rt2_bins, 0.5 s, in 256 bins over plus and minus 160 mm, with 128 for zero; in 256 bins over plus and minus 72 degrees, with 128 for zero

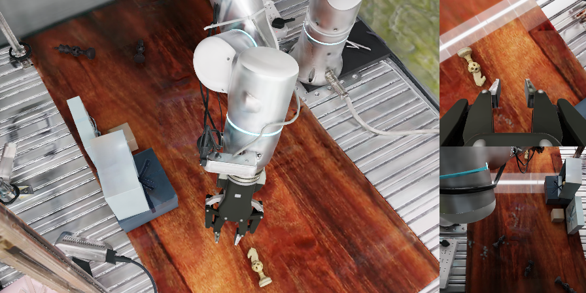R 494 358 113, 32 32 -89, 83 -54 10, 35. Camera 637 550 1007, -23 -39 -89, -88 47 2

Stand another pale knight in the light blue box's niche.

0 90 180 107 138 133 175 163
